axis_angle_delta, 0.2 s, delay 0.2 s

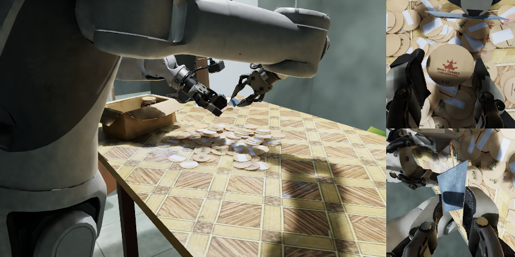R 482 -149 157, -19 72 -67, 20 -64 -75, 23. L 482 -93 116, 28 -77 -57, -94 -35 1, 50. Camera -358 -626 405, 75 57 -33, 61 -80 -1

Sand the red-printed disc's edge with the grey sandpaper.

right position: -0.2 1.0 -0.9; rotation: -0.65 -0.61 0.45 0.3; gripper: 0.0
left position: -0.6 -0.4 0.2; rotation: -0.52 -0.48 -0.70 2.9; gripper: 3.4
